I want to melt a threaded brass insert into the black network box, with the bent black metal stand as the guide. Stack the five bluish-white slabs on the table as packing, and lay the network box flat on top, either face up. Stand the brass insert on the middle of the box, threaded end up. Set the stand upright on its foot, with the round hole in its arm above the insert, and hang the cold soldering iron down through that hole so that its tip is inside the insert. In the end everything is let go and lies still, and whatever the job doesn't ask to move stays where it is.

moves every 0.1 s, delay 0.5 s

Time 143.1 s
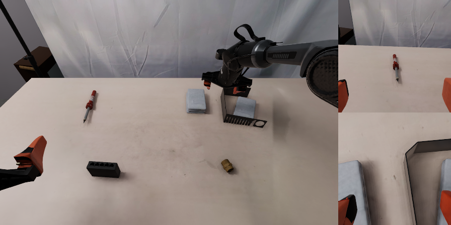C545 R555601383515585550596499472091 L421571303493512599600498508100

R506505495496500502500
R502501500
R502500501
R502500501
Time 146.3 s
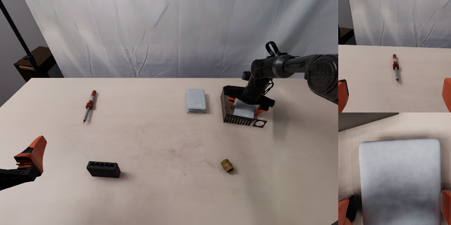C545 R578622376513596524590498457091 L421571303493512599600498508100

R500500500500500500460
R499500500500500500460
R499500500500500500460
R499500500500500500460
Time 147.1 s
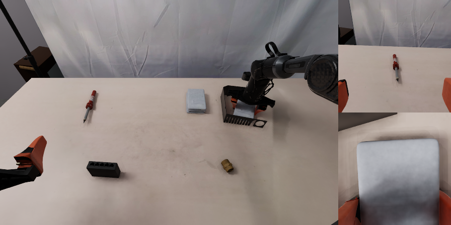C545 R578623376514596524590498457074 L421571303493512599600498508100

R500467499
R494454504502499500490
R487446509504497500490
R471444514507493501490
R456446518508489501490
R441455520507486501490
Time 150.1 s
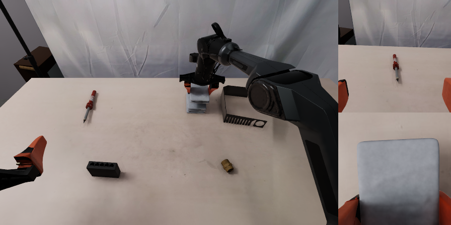C545 R531608388503595530600499492074 L421571303493512599600498508100

R500518501498500500490
R500518501
R499513501
R499509502
R500507501
R500507501
R500506500
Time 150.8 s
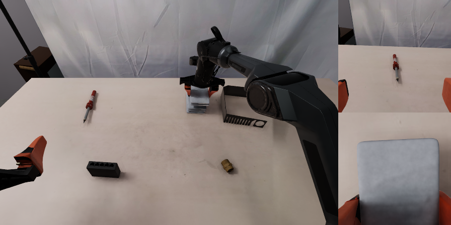C545 R531612387503596528600499492074 L421571303493512599600498508100

R500505500
R500505501
R500505501
R500505500
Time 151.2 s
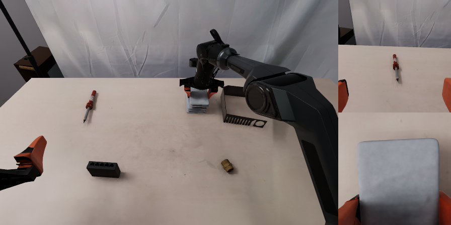C545 R531613388503596528600499492074 L421571303493512599600498508100

R500503500
R500502500
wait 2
R500501500499500500518
R500501500499500500518
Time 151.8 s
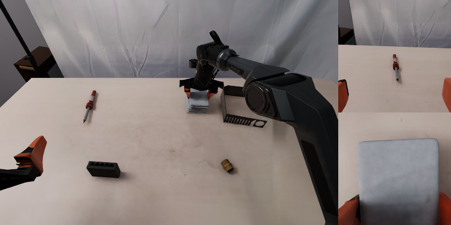C545 R531614388503596528600499492074 L421571303493512599600498508100

R500501500499500500515
hold
hold
hold
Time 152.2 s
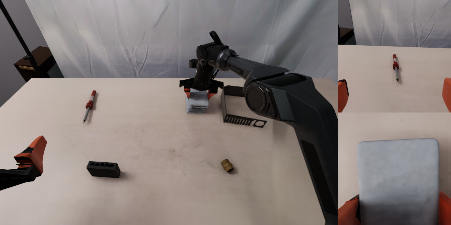C545 R531614388503596528600499492075 L421571303493512599600498508100

hold
R500494498 L502502501498502504500
R500489498 L505503501496504509500
R501475496503500500500 L510507503491510519500
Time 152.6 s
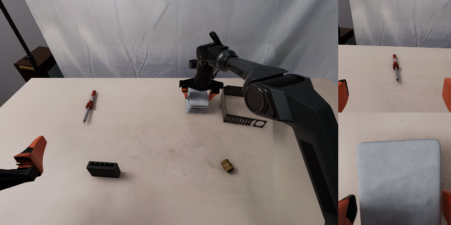C545 R531615388503596528600499492091 L421571303493512599600498508100

R501461496506499501500 L515511504487514528500
R504446494512498502500 L517511504486518534500
R506438494517496502500 L518511504486520537500
R509434490521495503500 L518512503487522538500
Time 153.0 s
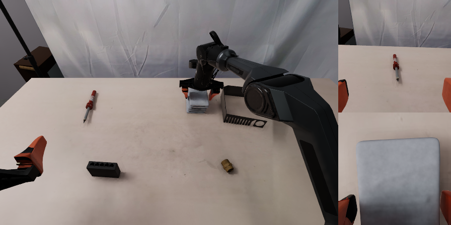C545 R531615388503596527600499492091 L421571303493513599600500507100

R513434487524493502500 L518512503487523539500
R516437480525493502500 L517512502489524538500
R517440474526493502500 L517512502490525538500
R517446467526493502509 L516512502491526537500
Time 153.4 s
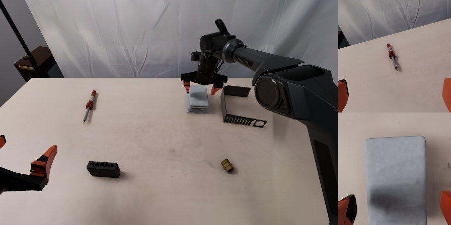C545 R532603385501595532600501493091 L426575304503525597595529490100

R516450461527492501509 L516512501492527537500
R516458455527492501500 L515512501492528536500
R515463451526491501500 L515512501493529535500
R514470446526491501500 L515512500494530535500
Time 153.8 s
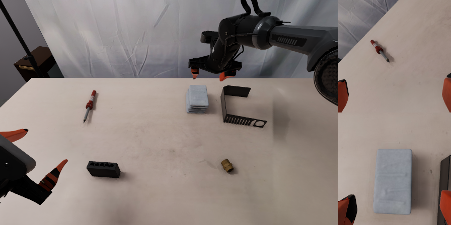C545 R536583379495585553600506500091 L432581304513542590568562461100

R513475443526491501500 L516512499494531534500
R511483439526492502500 L516513499494531533500
R510489437526492502500 L515512499495532533500
R508496439525493503500 L514512499496532533500
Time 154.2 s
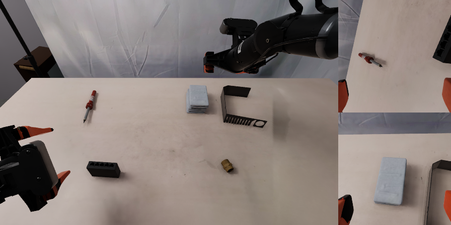C545 R542568365488567573599508509099 L436586304518557580522577440100

R507501442524493503500 L514512499496533533500
R505502455520494501500 L513512500496533532500
R502501467515495501500 L513512500497534532500
R500498483509497500500 L513512499497534532500
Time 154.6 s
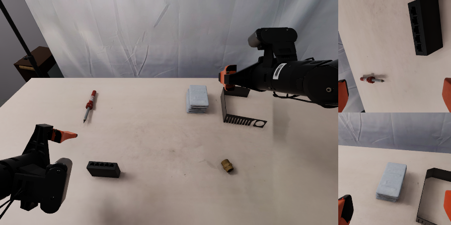C545 R547562345480546587598505520099 L441590303520569569471572436100

R498496492506498501500 L513512499497534531500
R498496497504498500500 L511512499498534530500
R498497498503499500500 L511512499498533529500
R498497498 L508509499498526523500
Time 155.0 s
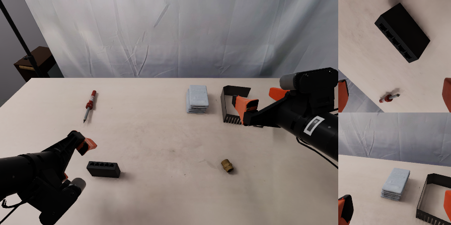C545 R550563328474525593596502527099 L445594303517579559427550454100

R498498498 L506506500499519518500
R499498498 L502504500499511511500
R498499499 L500502500500505506500
L499501500500502504500
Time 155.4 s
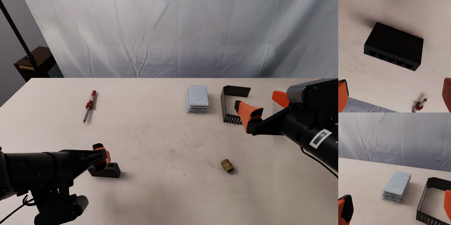C545 R550563325472520594596501528099 L448598302511585552403521486100

L499501500499501503500
hold
hold
hold
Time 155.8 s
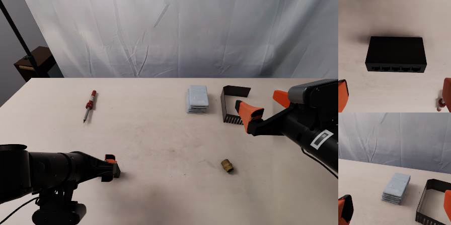C545 R550562325472519594596500528099 L451600302507587549400504506100

hold
hold
hold
hold
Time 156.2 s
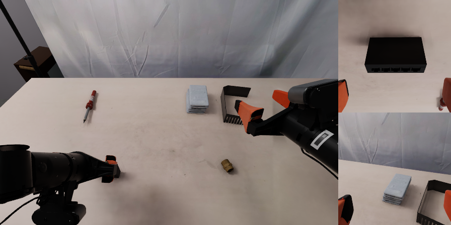C545 R550562325472518594596500529099 L450600303506587549400502508100

L500504501
L500508503
L501517507
L502525509
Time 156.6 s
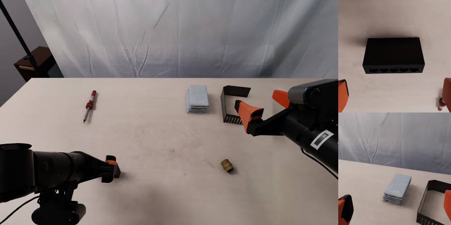C545 R550562325472518594596500529099 L450600303504588548400501508100

L502530510
L502532510501500498500
L502527508
L502522505
L502516502
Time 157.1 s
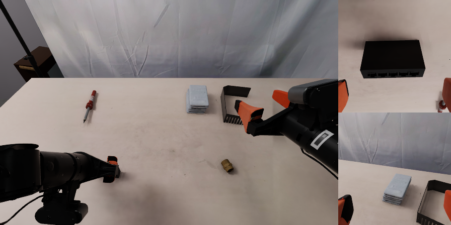C545 R550562325472518594596500529099 L450603304503588547400499508100

L501512500
L499507498
L499505496
L498504495
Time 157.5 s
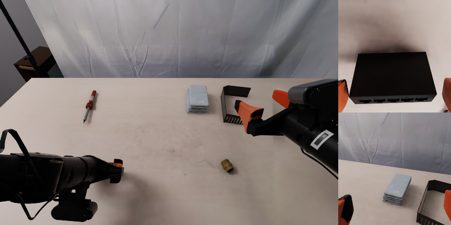C545 R550562325472518594596500529099 L451612308503587548400499508100

L498504495
L498504495
L499503496
L499502498
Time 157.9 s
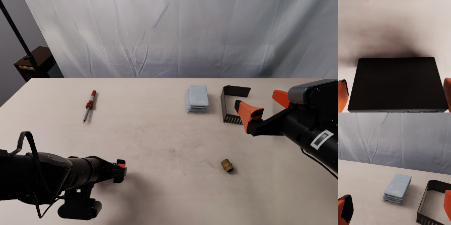C545 R550562325472518594596500529099 L451615309504587549400500508100

hold
hold
hold
hold
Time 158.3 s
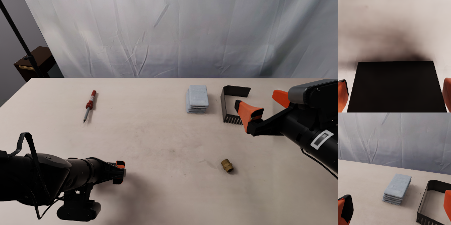C545 R550562325472518594596500529099 L451616308505588548400501508100

L500500500500499500460
L500500500500499500460
L500500500500500500460
L500500500500500500460
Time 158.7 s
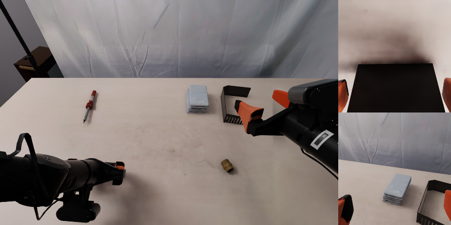C545 R550562325472518594596500529099 L451616308505588548400501508100

L500500500500500500460
L500500500500500500460
L500497499
L500494499
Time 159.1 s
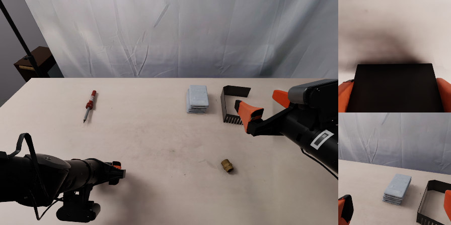C545 R550562325472518594596500529099 L451616308505588548400501508082

L503485500500498499490
L505476503501497497490
L517469517503490492490
L528466528504484487490
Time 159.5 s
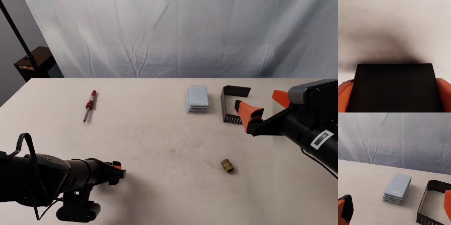C545 R550562325472518594596500529099 L451616308505588548400501508082

L541466541505475480490
L548470548504470476490
L551474551503467473490
L552476551503467472490
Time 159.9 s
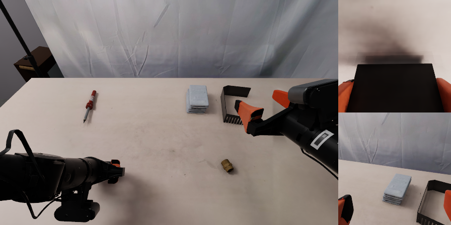C545 R550562325472518594596500529099 L451613307505588547400503504082

L551478550503467471490
L550479550503467470490
L549480549502468469490
L549481548502469469490
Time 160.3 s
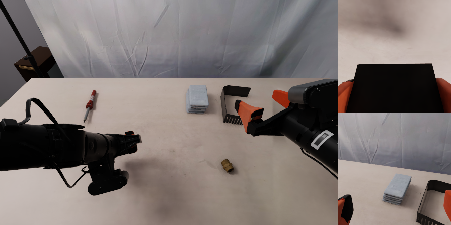C545 R550562325472518594596500529099 L465604321510584553405524479082

L548482547502470468490
L547483545502470467490
L545484544501471467490
L544485542501471466490
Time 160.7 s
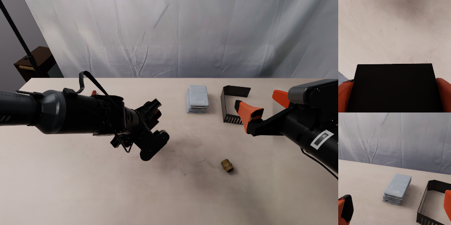C545 R550562325472518594596500529099 L482599337514579559432551447082

L543486540501472466490
L541487539500473465490
L539488537500474464490
L538489535500474464490
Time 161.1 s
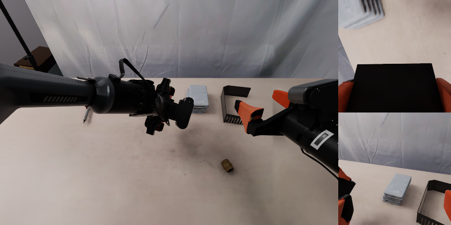C545 R550562325472518594596500529099 L498597353518573566475568431082

L536490533499475463490
L535490531499476463490
L532491529499477462490
L531492528498477462490
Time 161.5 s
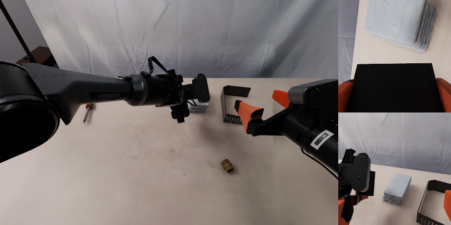C545 R550562325472518594596500529099 L512597367521567572524567430082

L528492524498478463490
L525492521498480464490
L519491515499485471490
L515489510500489478490
